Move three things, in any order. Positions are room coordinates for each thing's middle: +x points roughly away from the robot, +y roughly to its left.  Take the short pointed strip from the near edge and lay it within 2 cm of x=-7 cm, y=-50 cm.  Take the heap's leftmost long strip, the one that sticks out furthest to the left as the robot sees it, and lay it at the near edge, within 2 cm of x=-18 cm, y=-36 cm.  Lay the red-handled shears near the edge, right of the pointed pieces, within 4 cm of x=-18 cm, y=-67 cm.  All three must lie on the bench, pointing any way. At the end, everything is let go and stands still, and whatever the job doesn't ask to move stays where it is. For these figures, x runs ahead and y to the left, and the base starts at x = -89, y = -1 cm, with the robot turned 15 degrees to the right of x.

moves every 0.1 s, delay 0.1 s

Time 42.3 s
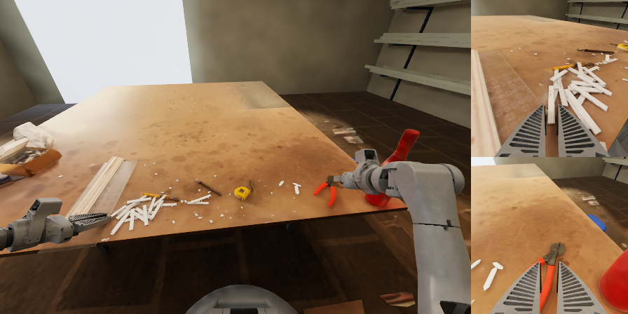C534 R605627400510564576599500487031e572599268 L375646368543556571586497450020e381563243 E500533

L500502499500500500494
L500502499500500500494
L501502499499500500495e498496500
L501502499499500500495e498495500
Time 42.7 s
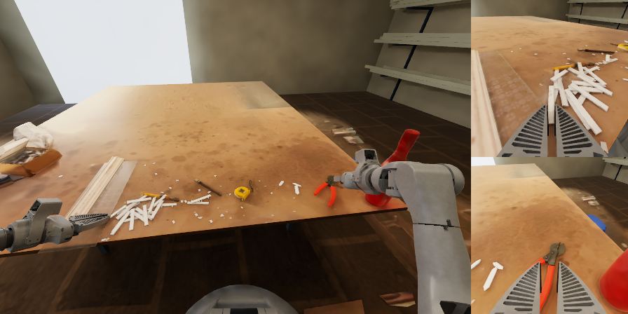C534 R605627400510564576599500487031e572599268 L375646369543556571586497450012e381563243 E500533

L499502498499500500495
L500502498500500500495
L500501498500500500507
L499501498
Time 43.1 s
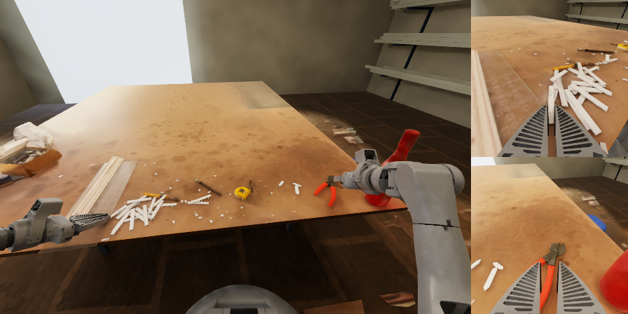C534 R605627400510564576599500487031e572599268 L375646369543556571586497450011e381562243 E500533

L499490498
L500478499
L500470499
L499469498
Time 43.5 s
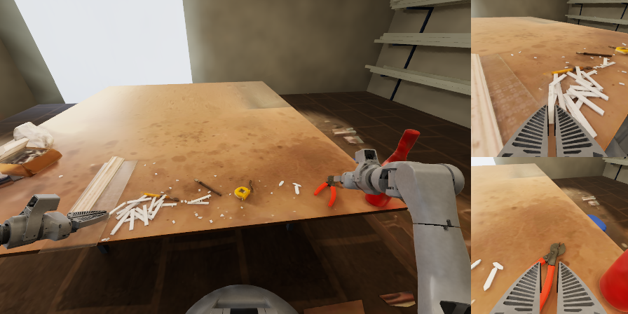C534 R605627400510564576599500487031e572599268 L376640368544555571586497450011e380560241 E500533

L499483498
L500497499
hold
hold
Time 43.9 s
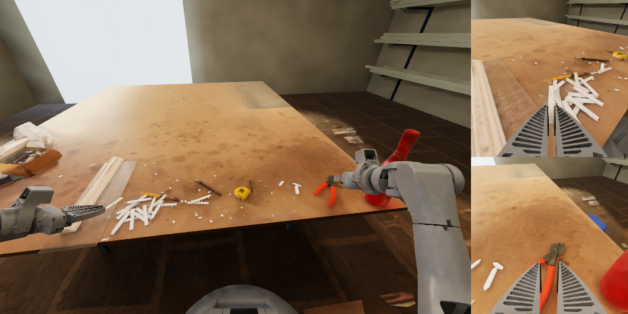C534 R605627400510564576599500487031e572599268 L375634368543556571586497450011e379557238 E500533

hold
L512499501500501500500
L525499502500504500500
L541500502500507500500
L552500503500509500500
L560500503500511500500
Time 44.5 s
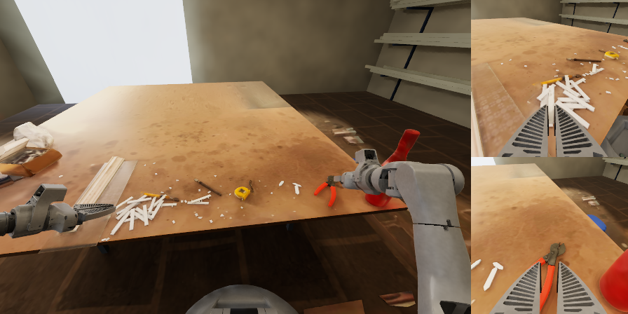C534 R605627400510564576599500487031e572599268 L387634369548556567582497443011e379557238 E500533

L562499504500511500500
L562497506501511500500
L562496506502511500500
L561496507502511501500
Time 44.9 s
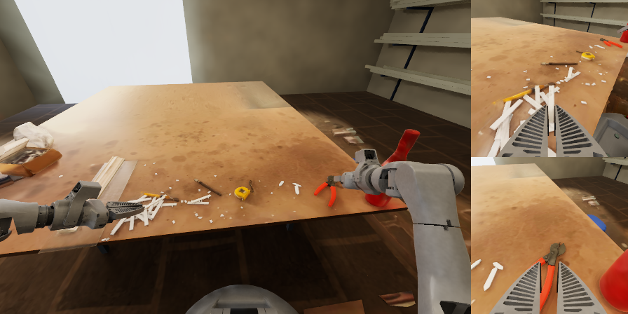C534 R605627400510564576599500487031e572599268 L414635370559556559572496431011e380559241 E500533

L561496507501511501500
L561494508501511501500
L560493510502511501500
L561493510502511501500e509514526
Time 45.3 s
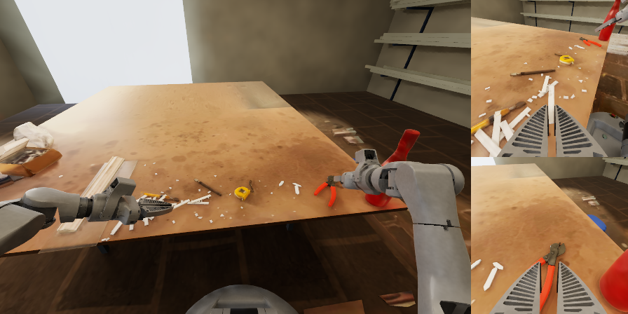C534 R605627400510564576599500487031e572599268 L440636371567556548560497420011e381562248 E500533

L561492511502511500500e512516528
L564490510502511499500
L563490511503511500500
L563491510503511500500
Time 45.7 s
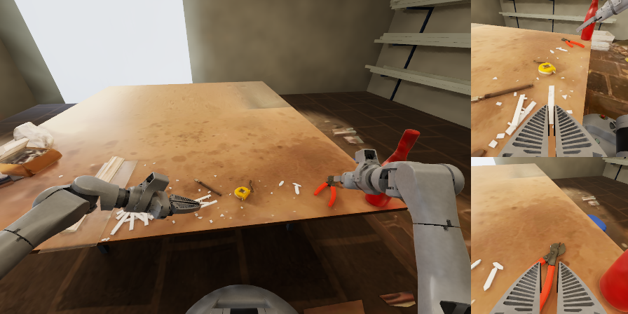C534 R605627400510564576599500487031e572599268 L465636373573557537546498411009e386567260 E500533

L563490510502511500500
L563490511502511500500
L562490512502511499500
L562492511502509499500
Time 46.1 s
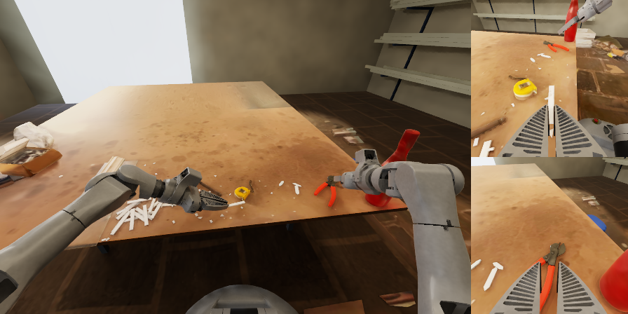C534 R605627400510564576599500487031e572599268 L491636374578557525531499405009e394572274 E500533

L562493511502508500500
L556498509501504500500
L549502510
L535513506
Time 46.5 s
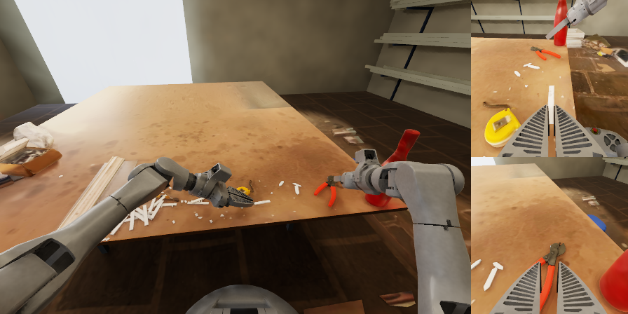C534 R605627400510564576599500487031e572599268 L515636377580557519523500403009e405575287 E500533

L524519504
L512519503
L505515502
L501510502
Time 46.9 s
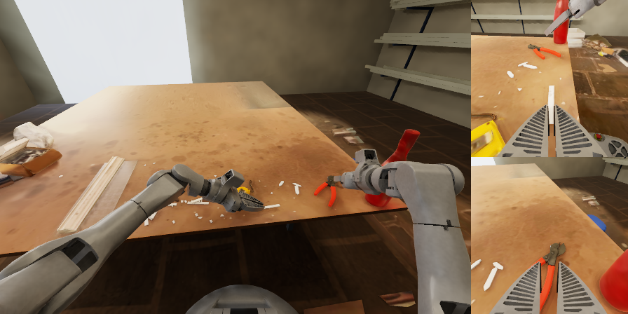C534 R605627400510564576599500487031e572599268 L523643378580557519523500403009e412578290 E500533

L501507501
L500504500
L500503500
L500502501
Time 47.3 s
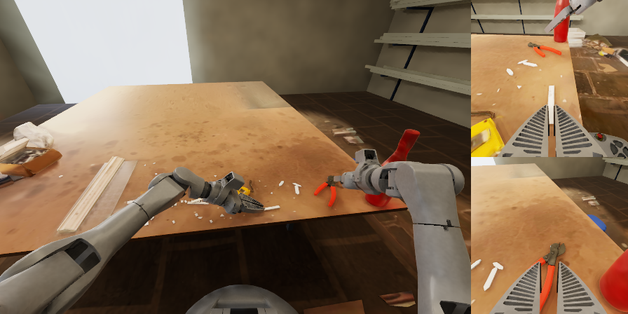C534 R605627400510564576599500487031e572599268 L523646378580556519523500403009e413578290 E500533

hold
hold
hold
hold
L500500500500500500517
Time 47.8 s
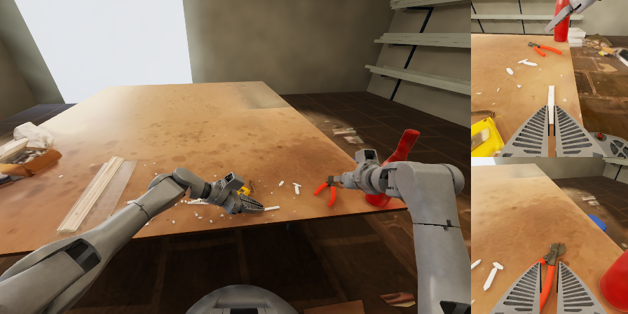C534 R605627400510564576599500487031e572599268 L523646378580556519523500403009e413578290 E500533

L500500500500500500517
L500500500500500500510
hold
hold
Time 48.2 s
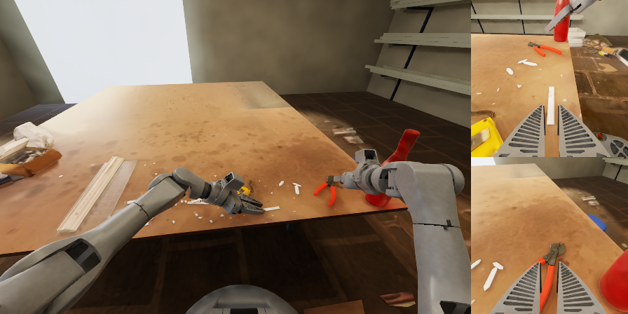C534 R605627400510564576599500487031e572599268 L523646378580556519523500403024e413578290 E500533

hold
L500491500
L500482500
L493471500
L487464498
L479469496
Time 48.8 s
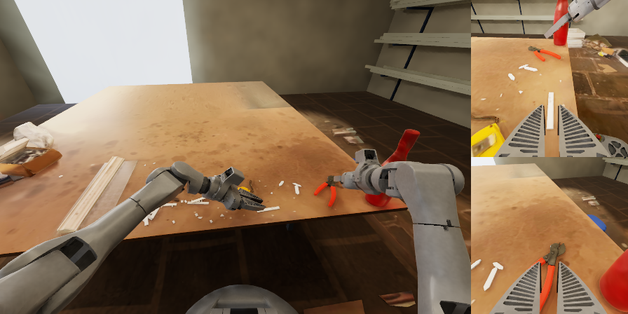C534 R605627400510564576599500487031e572599268 L522638378580557519523500403024e410577289 E500533

L474477494
L475487493
L478491493
L487496495
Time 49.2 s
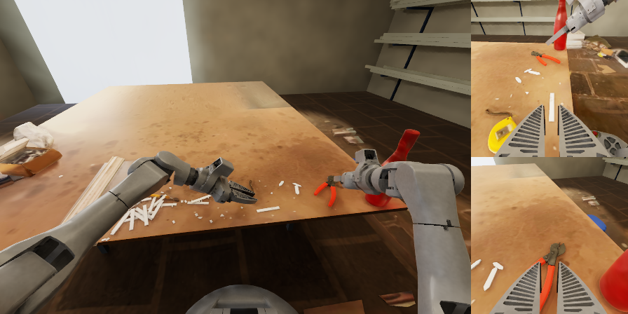C534 R605627400510564576599500487031e572599268 L513629377580556519523501403024e404574286 E500533

L495499497
L500499498
L500498498
L500499499
L500499499
L500498499
L500498499
L500499499
L500498498
L500498498
L500498499
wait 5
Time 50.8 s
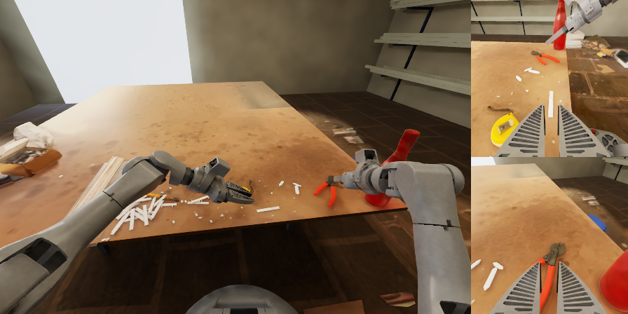C534 R605627400510564576599500487031e572599268 L511629376580557519523500403024e402573285 E500533

hold
hold
hold
hold
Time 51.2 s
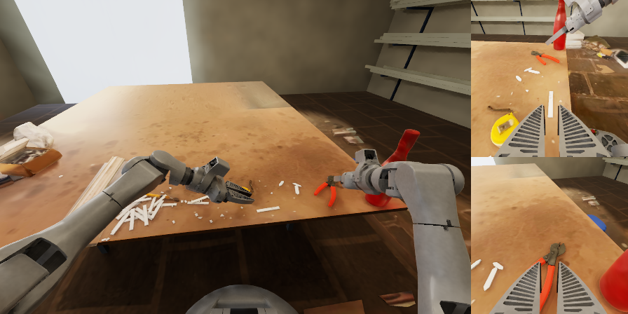C534 R605627400510564576599500487031e572599268 L511629376580557519523500403024e402573285 E500533

hold
hold
hold
hold
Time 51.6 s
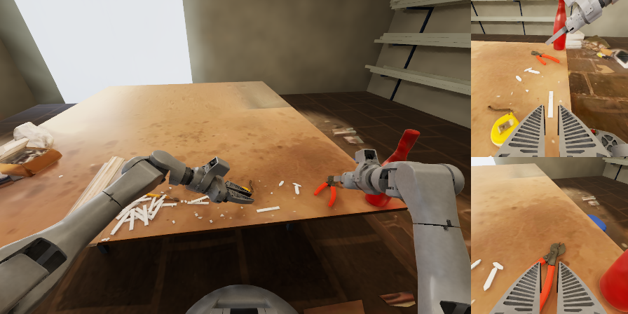C534 R605627400510564576599500487031e572599268 L511629376580557519523500403024e402573285 E500533

done
